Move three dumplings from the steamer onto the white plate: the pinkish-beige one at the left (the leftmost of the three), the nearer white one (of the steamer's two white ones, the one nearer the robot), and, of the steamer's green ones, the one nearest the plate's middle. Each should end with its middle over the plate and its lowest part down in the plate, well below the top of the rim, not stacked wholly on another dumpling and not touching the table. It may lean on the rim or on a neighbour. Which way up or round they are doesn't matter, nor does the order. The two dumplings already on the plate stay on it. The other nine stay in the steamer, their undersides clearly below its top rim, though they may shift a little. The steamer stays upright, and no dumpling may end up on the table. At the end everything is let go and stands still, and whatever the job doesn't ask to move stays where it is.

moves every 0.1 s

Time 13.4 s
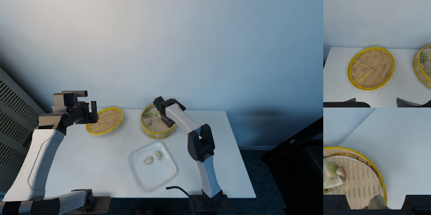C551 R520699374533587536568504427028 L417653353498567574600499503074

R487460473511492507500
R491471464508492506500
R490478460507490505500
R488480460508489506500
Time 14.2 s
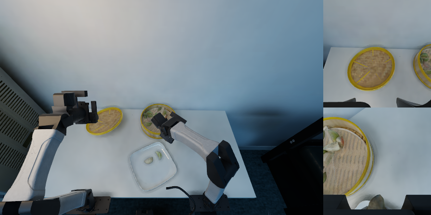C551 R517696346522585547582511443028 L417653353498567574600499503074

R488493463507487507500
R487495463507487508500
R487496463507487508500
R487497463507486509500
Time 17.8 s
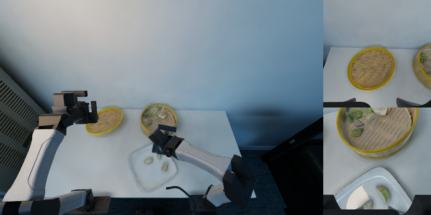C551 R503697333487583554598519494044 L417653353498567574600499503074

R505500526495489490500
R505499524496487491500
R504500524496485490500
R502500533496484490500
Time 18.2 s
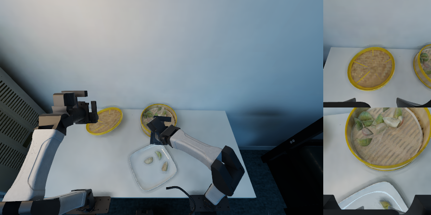C551 R500695342485584552599516503044 L417653353498567574600499503074

R505501526496487491500
R505502525497486491500
R505504525496484491500
R502504533497482491500
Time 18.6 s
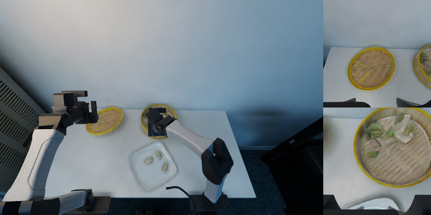C551 R497693353482584551598512515044 L417653353498567574600499503074

R506506525497485492500
R506507524498484492500
R505508525498483492500
R501508534499481492500
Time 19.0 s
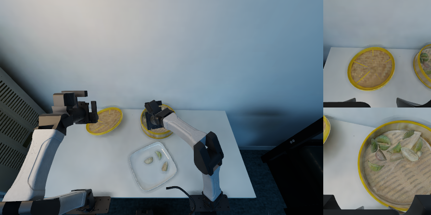C551 R493693366477584550595508530044 L417653353498567574600499503074

R501511538500480492500
R503512536500480492500
R504513529500481492500
R508512516498486493500
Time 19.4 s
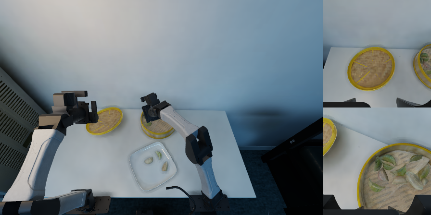C551 R490694380471582549589505545044 L417653353498567574600499503074

R509512511498488493500
R509512510498489493500
R508512512499490494500
R510514511498491494500
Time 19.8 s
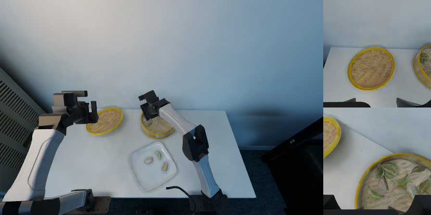C551 R488694384468581549585502553044 L417653353498567574600499503074

R512514508498493494500
R512513507498494495500
R511512505498494495500
R510511506498494495500
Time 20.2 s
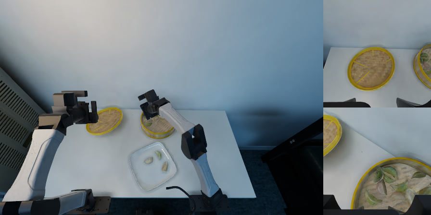C551 R487696387465581548581500558044 L417653353498567575600499503074

R510511507498495495500
R511511505498496495500
R513512501497497495500
R514512499496498495500
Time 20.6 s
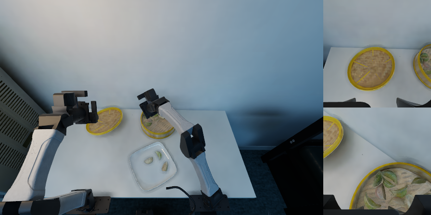C551 R486696390464580548579499561044 L417653353498567575600499503074

R514512498496499495500
R514512499496499495500
R514512498496499495500
R514512498496499495500
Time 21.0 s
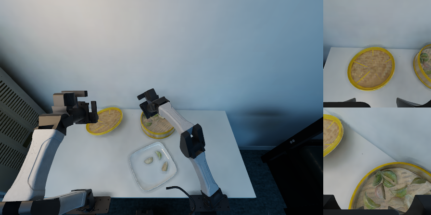C551 R487696390464581547579499562044 L417653353498567575600499503074

R512510498496500496500
R508507498498500497500
R503502499
hold
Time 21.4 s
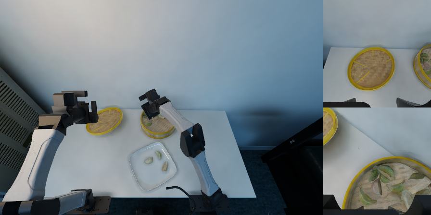C551 R490699389467583545578498562044 L417653353498567575600499503074

hold
hold
R494505506
R489512512502500501500
R485523518
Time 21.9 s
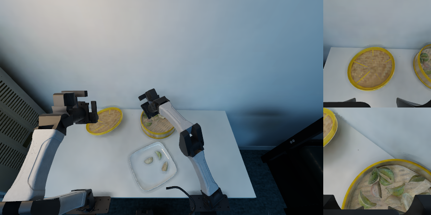C551 R489699391467583545578498562044 L417653353498567575600499503074

R484533520502500500500
R486536518502500500500
R489535514501500499500
R491527510
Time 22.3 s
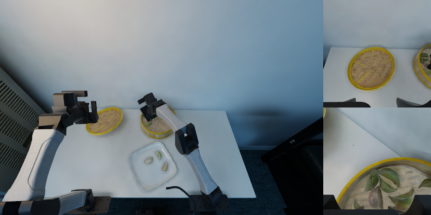C551 R487714394469586541578498562044 L417653353498567575600499503074

R491520511503500500500
R492513510503500501500
R493513508
R494512506
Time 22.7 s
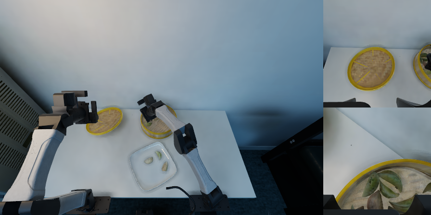C551 R487717395469585542578498562044 L417653353498567575600499503074

R495511505
R495508504
R495507504
R495507504502500500495
R495507504502500500495
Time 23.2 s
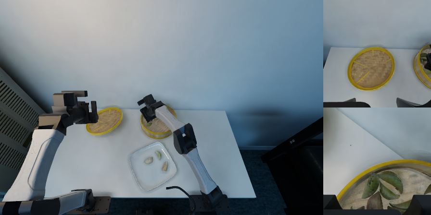C551 R486718395469585542578498562039 L417653353498567575600499503074

R496507503501500500490
R496504503501500500490
R496504502501500500495
R500504503501501500490
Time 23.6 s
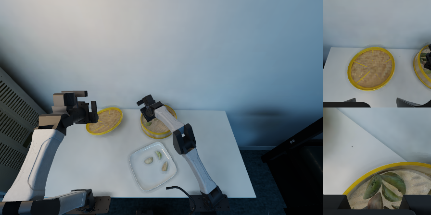C551 R485718396468585542578498563027 L417653353498567575600499503074

R501504502500501499490
R501504502500501499490
R502504501500501499490
R504504499499501499495
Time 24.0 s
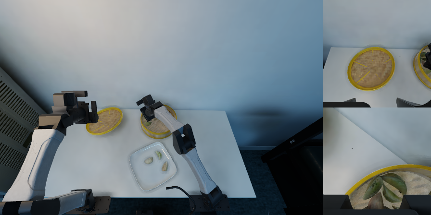C551 R484718396468584543578498563025 L417653353498567575600499503074

R504504499499501499495
R504495499500501500495
R503485499501501500505
R502468498504501502500
R502452497506501503500
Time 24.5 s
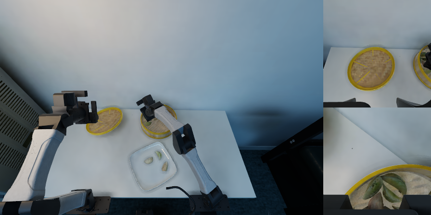C551 R484718396468584544578497563025 L417653353498567575600499503074

R503439493507500504500
R502425490507500505500
R499427492508499506500
R497427492508499506500
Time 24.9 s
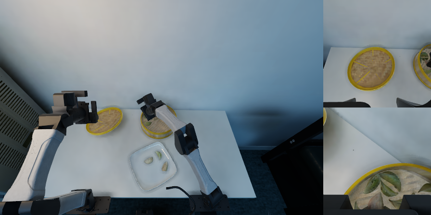C551 R486711396468583546578496562025 L417653353498567575600499503074

R498434488506499505500
R498447488505499504500
R499456488503499503500
R500460489502499503500
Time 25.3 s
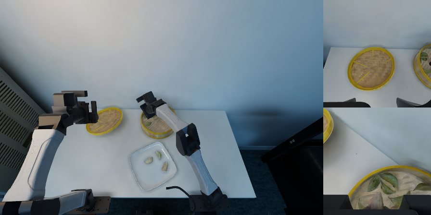C551 R485706395467581548578495562025 L417653353498567575600499503074

R499460491503499504500
R500460491503499504500
R500460492503499504500
R498459494503499504500
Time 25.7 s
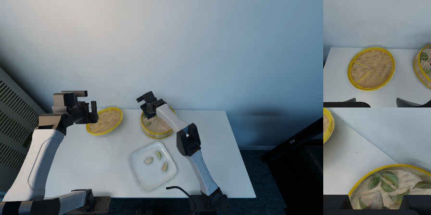C551 R486704394467581548578495562025 L417653353498567575600499503074

R497464495503499504500
R497474496502499503500
R497484498501499503500
R498493499
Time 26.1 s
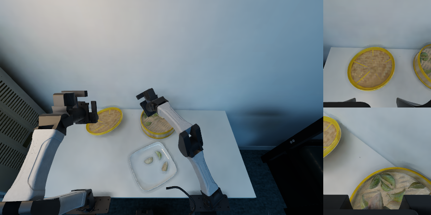C551 R486696393465579550578495562025 L417653353498567575600499503074

hold
hold
hold
R499500502
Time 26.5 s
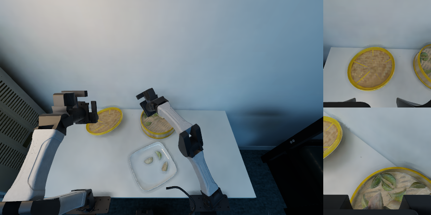C551 R485696392464579550578496563025 L417653353498567575600499503074

R500500502
R500501502
R501503501
R501503501
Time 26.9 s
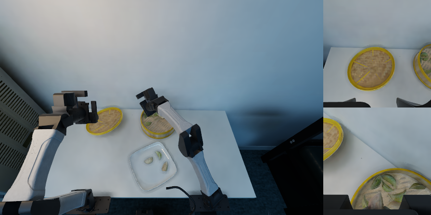C551 R485695393463579550578496563025 L417653353498567575600499503074

R501504501
R501504501
R500504501
R500504500
R500504500
R500503500
R501500491
R502497482
R505493469
R502482462
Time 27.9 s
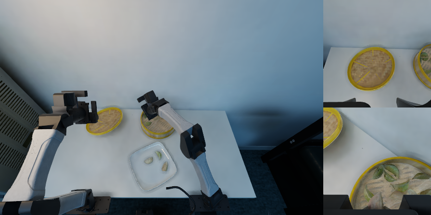C551 R488699385466583545578498563025 L417653353498567575600499503074

R497472467505500503500
R494470469508500504500
R497475470508501504500
R502485464506502503500
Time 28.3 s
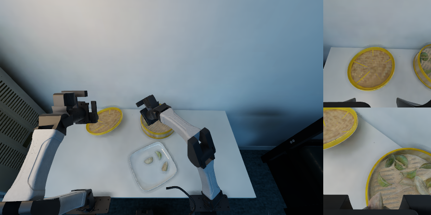C551 R488692372463581545576499565025 L417653353498567575600499503074

R502490475505502502500
R502492475506502502500
R502494473507501503500
R505496464506501503500
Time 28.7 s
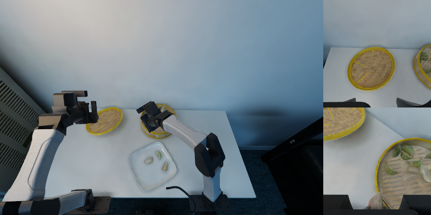C551 R490692360462581545576499565025 L417653353498567575600499503074

R502493474506501503500
R499494476507501504500
R500498475507501504500
R504504465506500503500
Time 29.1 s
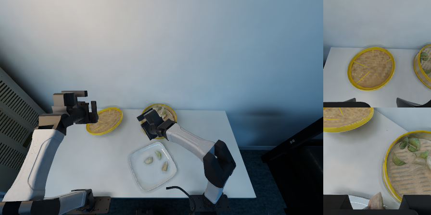C551 R491692349460579546575500566025 L417653353498567575600499503074

R503502474505500502500
R501502476506500503500
R502503475506500504500
R504508466506499504500
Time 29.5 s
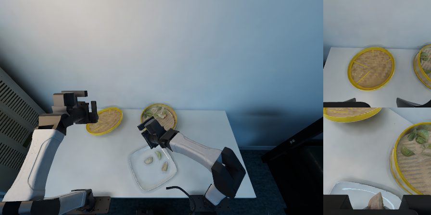C551 R492695338457578545573501569025 L417653353498567575600499503074

R503505474505499503500
R501505475506499504500
R501505475506499505500
R504509466506498505500
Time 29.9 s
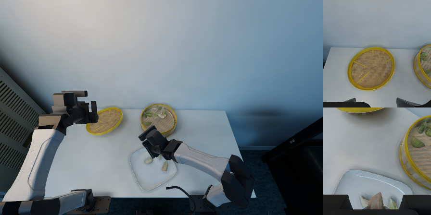C551 R493697327453577544570501572025 L417653353498567575600499503074

R502507474505499504500
R502512479504499503500
R501518481503500502500
R504525476502499501500
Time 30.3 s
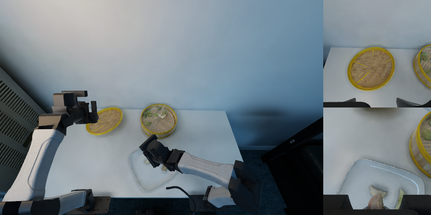C551 R494702317450576542566502575025 L417653353498567575600499503074

R504534481500499497500
R502538490499501494500
R500529500500502495500
R501534502499502492500
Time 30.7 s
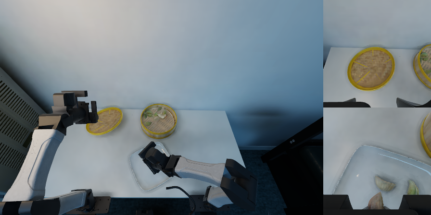C551 R494711312454580538565501576025 L417653353498567575600499503074

R502534502499502491500
R502531502499502492500
R501525502500501493500
R497512504502501497500
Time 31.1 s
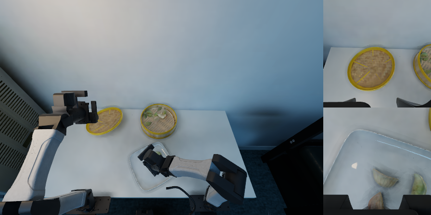C551 R496720311462586535566499575025 L417653353498567575600499503074

R495505506503501499500
R494501506503501501516
R494500507504501501516
R495501506504501501511
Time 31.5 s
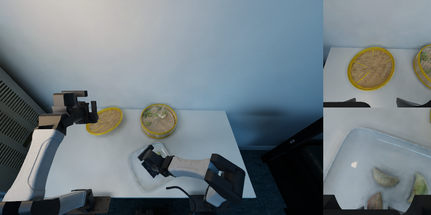C551 R496721311462586535566498575042 L417653353498567575600499503074

R495501506503501501500
R496501505
R497501503
R498500502
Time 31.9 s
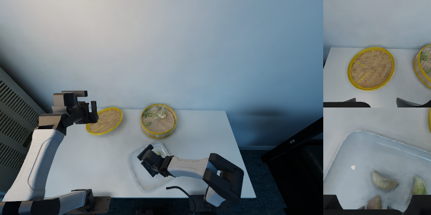C551 R495721312462585537566497575041 L417653353498567575600499503074

hold
R499487500503500504500
R500474500504500507500
R500454504506496510506
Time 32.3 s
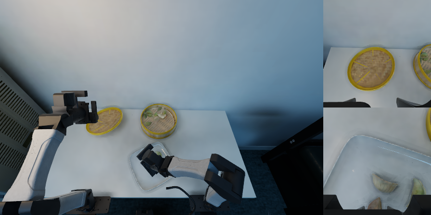C551 R494718313459582539566498575041 L417653353498567575600499503074

R501439509508491512506
R505444525505488505500
R508456539501485497500
R510475544498485492500
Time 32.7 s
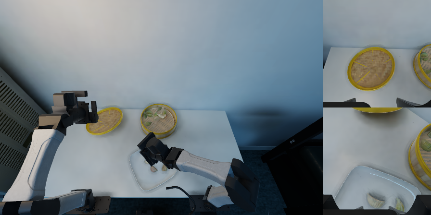C551 R491697326447572545563497578046 L417653353498567575600499503074

R512494536495483488500
R514509524491482485500
R514513521490481486500
R512507524491481489500
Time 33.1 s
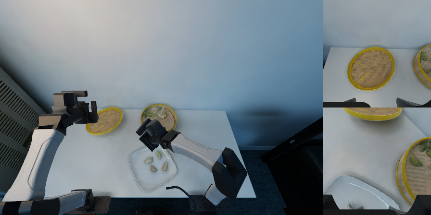C551 R491695341449577539554493584046 L417653353498567575600499503074

R511502527492482492500
R510502528492482494500
R509504527492481495500
R510507526492481496500
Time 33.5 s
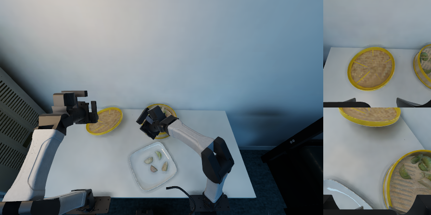C551 R490692356448579532544492590046 L417653353498567575600499503074

R509509525492480497500
R509510525493480498500
R508510525493480499500
R508511525494481501500
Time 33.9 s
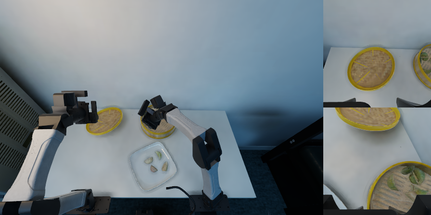C551 R490693371444579525530492595046 L417653353498567575600499503074

R507512522494482502500
R507512516494483502500
R507511503494487501500
R506510499494488501500
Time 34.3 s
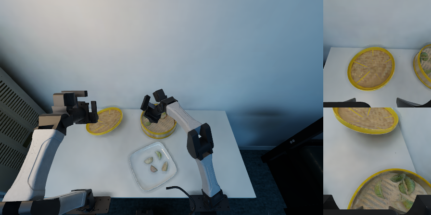C551 R490695381440577519520492598046 L417653353498567575600499503074

R506510497494489501500
R505509503495490502500
R508511502495492502500
R510511499494493501500
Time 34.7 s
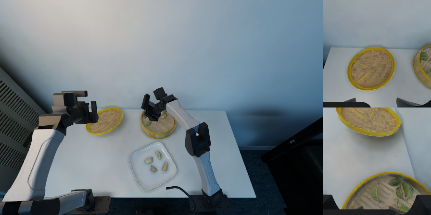C551 R490695385437576516513491599046 L417653353498567575600499503074

R509510497494494501500
R507509498495494501500
R506509498495494501500
R507509499495494501500
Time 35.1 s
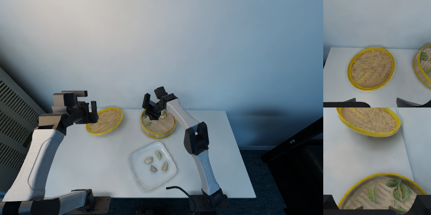C551 R489696387435575514510490599046 L417653353498567575600499503074

R508509496495495501500
R509509493494496501500
R509509490494497500500
R508509490494497500500
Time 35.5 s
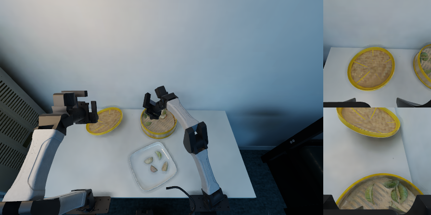C551 R490696389434574514508489599046 L417653353498567575600499503074

R507509490494498500500
R508509490493498500500
R508509490494498500500
R506509492495499499500
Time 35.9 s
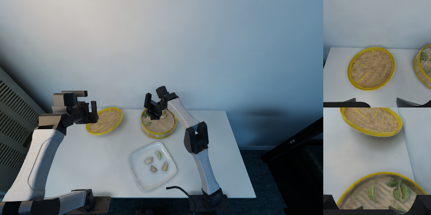C551 R491696387434574510507492599046 L417653353498567575600499503074

R503508494496499499500
R500505496
R499503498
hold
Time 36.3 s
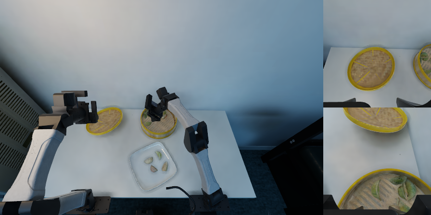C551 R492699385435575507506496600046 L417653353498567575600499503074

R498498502
R498496503
R498496503
R498496503
R498496503
R498496503
